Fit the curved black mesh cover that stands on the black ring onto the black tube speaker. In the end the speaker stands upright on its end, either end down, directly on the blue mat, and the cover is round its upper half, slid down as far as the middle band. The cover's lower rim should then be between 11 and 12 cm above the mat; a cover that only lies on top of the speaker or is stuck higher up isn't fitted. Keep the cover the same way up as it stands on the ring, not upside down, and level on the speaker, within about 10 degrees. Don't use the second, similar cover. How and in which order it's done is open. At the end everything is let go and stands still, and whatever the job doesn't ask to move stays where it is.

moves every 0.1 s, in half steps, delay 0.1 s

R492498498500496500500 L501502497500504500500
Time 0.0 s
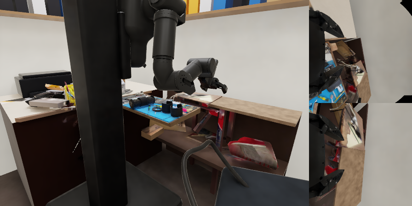C518 R602574527550558564579498439108e515535423 L481542606571559539549499413109e400530518

R485496494500490500500 L501504493500510500500
R474492489498482501500e532484446 L500510487499518503500
R466488484496478502500e541476432 L500512484499524503500
R459486475495470498500 L500516479499530503500
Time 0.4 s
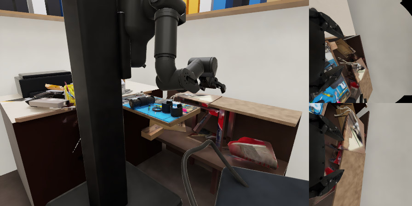C518 R597572526542559569586499449108e518532416 L483543603575559529537499407109e396528520

R445486475496464500500 L500520475499534503500
R446486472496464500500 L500520475499536503500e453470528
R446484472496464500500 L500520475499536503500e457468535
R445486471496464500500 L497522474500536504500
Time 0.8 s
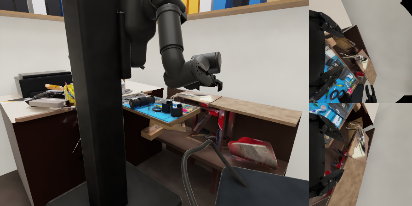C518 R585569521521561576596499474108e525525403 L484546597580559508510500401109e388523525

R446484472496464500500 L499522473498536505500
R446486472493464499500 L501520472498536505500
R445486473495464498500 L504518473499536503500
R443490474495464498500 L505518475501538502500
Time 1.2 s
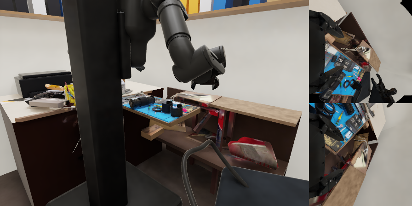C518 R572565517500563578600499501108e532516393 L484549591578562486483499401109e384518533

R444498471495464498500 L505518475501538502500
R445504473495462498500 L505516475501536502500
R445512471495462498500 L505516475501536502500
R444516471495464498500 L506516474501538502500
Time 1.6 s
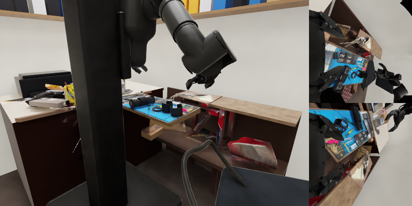C518 R560565512480565573596498528108e538507387 L485553585570563466456500410109e384515542

R442520472494464501500 L506516474501538502500
R440520473494462501500 L505516475501538502500
R445520473495462498500 L505516475501538502500
R443518474496464497500 L507514476501536502500
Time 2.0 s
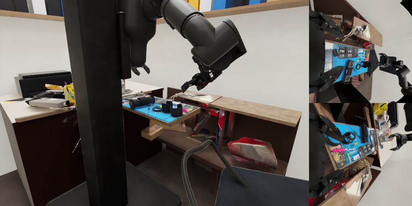C518 R548569506461568563585500553108e545502386 L486556579557564448433500426109e387513552

R443518474496464497500 L507514476501536502500
R445516475495466498500 L507514476503538501500e527478558
R452514478496468497500 L506516478503538501500e528474560
R462512484498474496500 L502516478504538503500
